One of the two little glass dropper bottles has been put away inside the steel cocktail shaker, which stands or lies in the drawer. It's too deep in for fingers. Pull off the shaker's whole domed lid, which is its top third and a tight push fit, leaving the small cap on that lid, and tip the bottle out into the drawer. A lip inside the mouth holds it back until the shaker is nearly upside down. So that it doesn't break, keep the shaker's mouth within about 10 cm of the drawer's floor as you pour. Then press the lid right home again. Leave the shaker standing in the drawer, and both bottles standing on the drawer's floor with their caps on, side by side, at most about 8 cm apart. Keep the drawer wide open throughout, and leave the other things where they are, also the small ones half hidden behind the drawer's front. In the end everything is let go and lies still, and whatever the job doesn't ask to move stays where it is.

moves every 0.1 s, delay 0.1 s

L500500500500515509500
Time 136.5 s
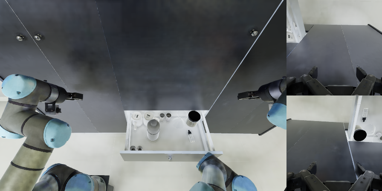C551 R631639358503588548400504499087 L406639360499586551400500499087

L500500500500531518500
L500500500500526516500
L500500500500511506500
hold
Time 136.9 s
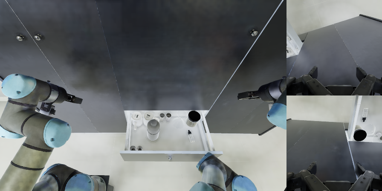C551 R631639358503588548400504499087 L407639360499586551405484526087

hold
hold
hold
L514508503499505500500
L549527508497519497500
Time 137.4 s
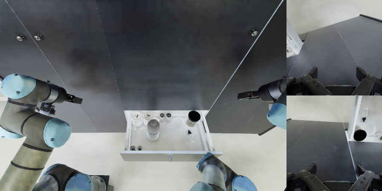C551 R631639358503588548400504499087 L407639360500586551405485526087

L593552507495537494500
L622568495495551492500
L626569477496554491500
L607558466497548491500
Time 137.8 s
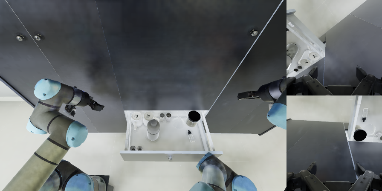C551 R631639358503588548400504499087 L440657361528587539427493568087

L570538470498532493500
L531517484499515497500
L507504496500504499500
hold
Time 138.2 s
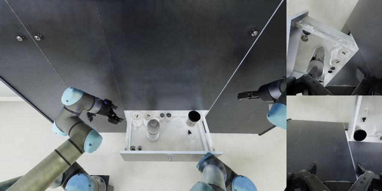C551 R631639358503588548400504499087 L464670353547585523456499590087

hold
hold
hold
L510505500499504499500
L536515501499514496500
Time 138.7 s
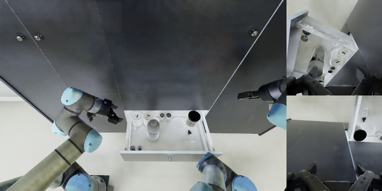C551 R631639358503588548400504499087 L464670353547585523457499590087

L566528500499527492500
L585539495501537489500
L585543488501539486500
L572540484502534486500
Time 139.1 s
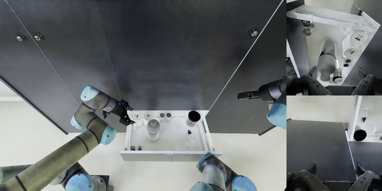C551 R631639358503588548400504499087 L488680353561579504490502600087

L546528486501523490500
L520513492501510496500
L505503498
hold
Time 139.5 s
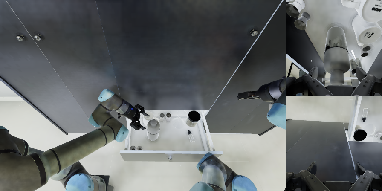C551 R631639358503588548400504499087 L504690349568572488517500599087

hold
hold
L504504500
L508508499
L510512498
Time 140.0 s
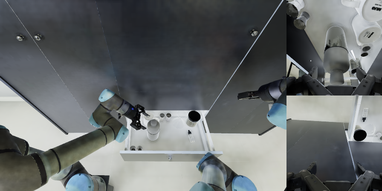C551 R631639358503588548400504499087 L505690349568572489516500599087

L510513498
L510513498
L510513498
L510513498
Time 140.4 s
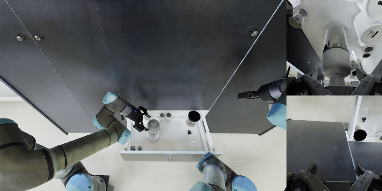C551 R631639358503588548400504499087 L508695349568572489516500599087

L510514498
L507509499
L507508498
L508509498
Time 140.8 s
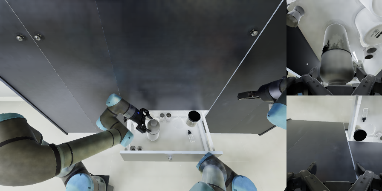C551 R631639358503588548400504499087 L512699348568572489516500599087

L511512498
L510513498
L509510498
L506507498
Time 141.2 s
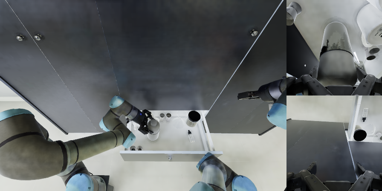C551 R631639358503588548400504499087 L515702348568572489516500599087

L504505499
L502503500
L501502500
L500500500500500500460
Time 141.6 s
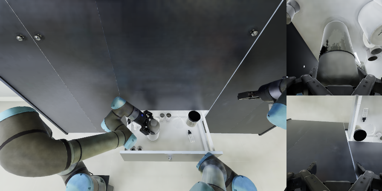C551 R631639358503588548400504499087 L517704348568572489516500599087

L500500500500500500460
L500500500500500500460
L500500500500500500460
L500500500500500500460
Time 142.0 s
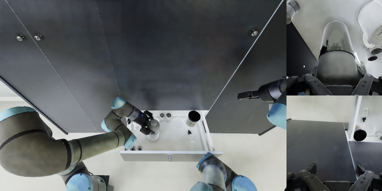C551 R631639358503588548400504499087 L517704348568572489516500599082

L500500500500500500460
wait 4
L500489499
L501477499500500499490
L507461496501499494490
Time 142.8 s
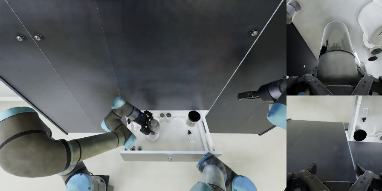C551 R631639358503588548400504499087 L517702347568572489516500599082

L512455492502498490490
L518451487503497485490
L520451485504497484490
L522451484504497483490
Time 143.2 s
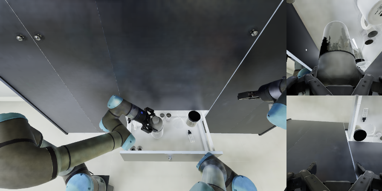C551 R631639358503588548400504499087 L521687345577563493513495599082

L522450485504497483490
L521451485503497482490
L521451485504497482490
L515463488503497487490
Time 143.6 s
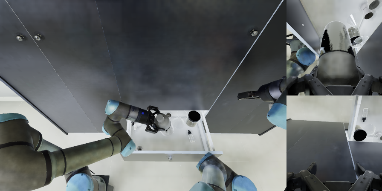C551 R631639358503588548400504499087 L530669339589545499507488599082

L511474492502498491490
L504488496501499496490
L502494498
hold
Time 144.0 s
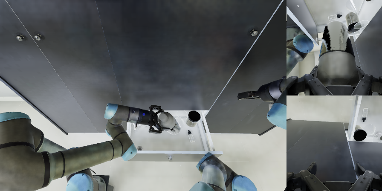C551 R631639358503588548400504499087 L533661337594535502503484599082

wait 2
R497506501499500503500
R488524504495500511500
R474549507488500522500
R458570507481501534500
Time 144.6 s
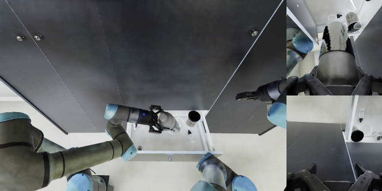C551 R628644359495589545400495499087 L533660337594535502503484599082

R442580502475502542500
R427580493469505548500
R416573484462507551500
R411559477455510551500
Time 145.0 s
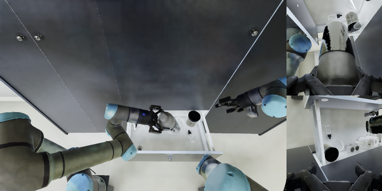C551 R606673358448584514416447513087 L533660337594535502503484599082

R412542473450511549500
R418526473446512544500
R428513476444512539500
R440505482445510533500
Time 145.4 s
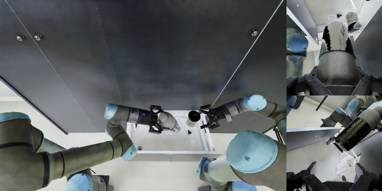C551 R575687348409538482460436566087 L533660337594535502503484599082

R452501488448508527500
R463500493456506520500
R474500496465504514500
R485501498479502509500
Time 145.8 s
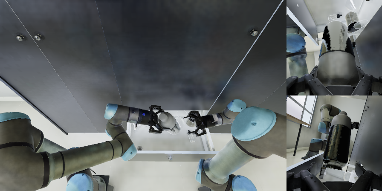C551 R558688343402496482483481597087 L533660337594535502503484599082

R494501499490501504500
hold
hold
hold
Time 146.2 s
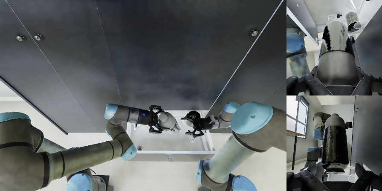C551 R555688342402488484485494599087 L533660337594535502503484599082

hold
R494499499
R488498498
R484497497
R485497497
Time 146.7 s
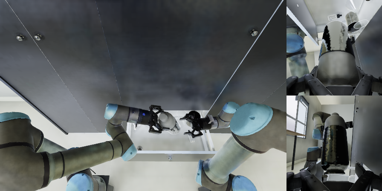C551 R552688342402488484485493599087 L533660337594535502503484599082

R486497497
R487498497
R488498497
R489498498
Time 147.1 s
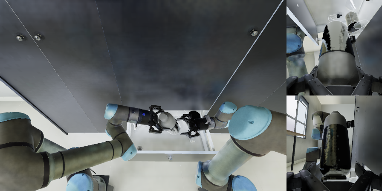C551 R548687341402488484485493599087 L533660337594535502503484599082

R490498498
R492499498
R493499498
R495499499
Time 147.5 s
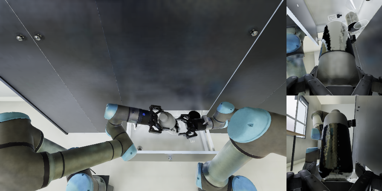C551 R544686340402488484485493599087 L533660337594535502503484599082

R495499499
R495499499
R494499499
R495499499
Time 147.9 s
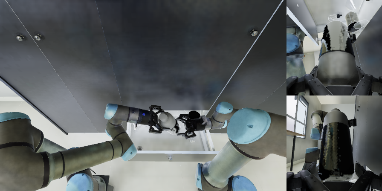C551 R542686340402488485485494599087 L533660337594535502503484599082

R495499499
R496499499
R496499499
R497499499
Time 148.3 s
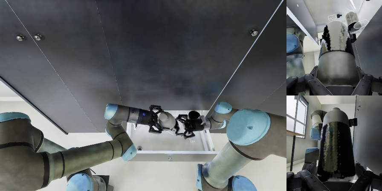C551 R541686339402488484485494599087 L533660337594535502503484599082

R496499499
R497499499
R497499499
R497499500
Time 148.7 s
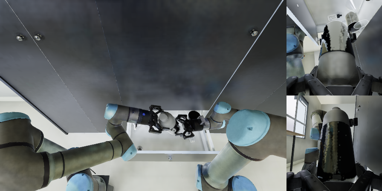C551 R540686339402488484485494599087 L533660337594535502503484599082

R496499499
R497499499
R498500499
R497500500
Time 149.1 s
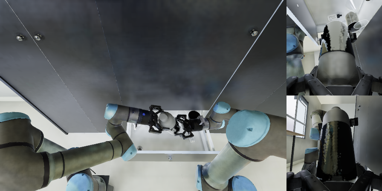C551 R539686339402488484485493599087 L533660337594535502503484599082

R497500500
R497499500
hold
hold
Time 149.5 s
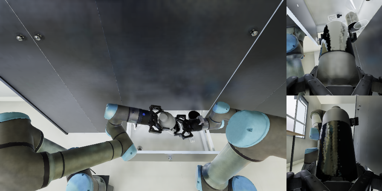C551 R538686339402488485485494599087 L533660337594535502503484599082

R499500500500500499460
R500500500500500499460
R500500500500500499460
R500500499500500500460
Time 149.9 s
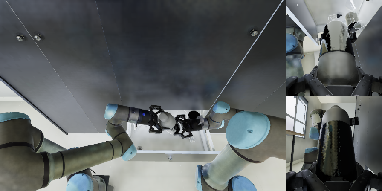C551 R538686339402489485485494599083 L533660337594535502503484599082

R500500499500499500460
R500500499500499500460
hold
hold
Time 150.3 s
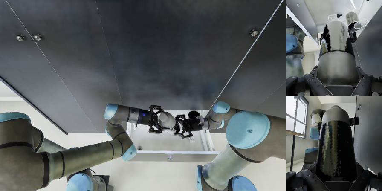C551 R538685339402489484485494599083 L533660336594535502504484599082

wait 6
L499498500
L498497500
L497493500
L496491500
L493486499
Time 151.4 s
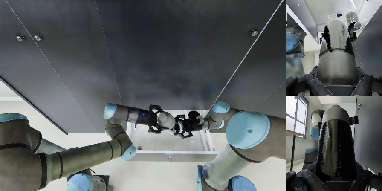C551 R538685339402489484485494599083 L533659336594535502504484599082

L492483498
L488480504
L486480511
L476472521
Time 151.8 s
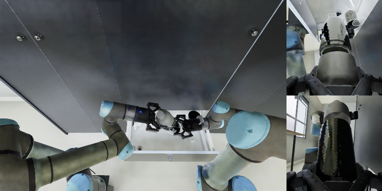C551 R538686339402489484484494599083 L529653337594535502503484599082

L470463527
L466459530
L468462528
L478474519
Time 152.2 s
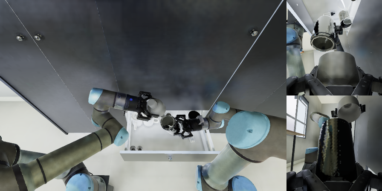C551 R538686339402489484484494599083 L520642345594535502503484599082

L487484512
L496494504
L498497502
hold
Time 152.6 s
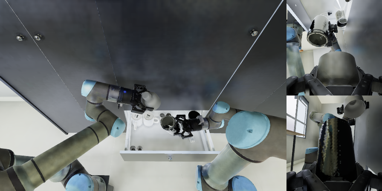C551 R538686339402489484484494599083 L513634350594535503503484599082

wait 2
R499502501502501495490
R498505501503502489490
R497507501505504483490
R497508501506504481490
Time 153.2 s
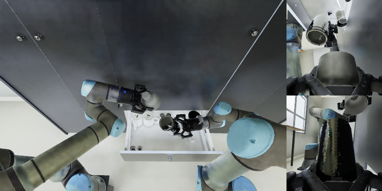C551 R537687339401498485485492599083 L513634350594535503503484599082

R497508502507505480490
R497508502507504480490
R498508501507505480490
R498509501508504480490
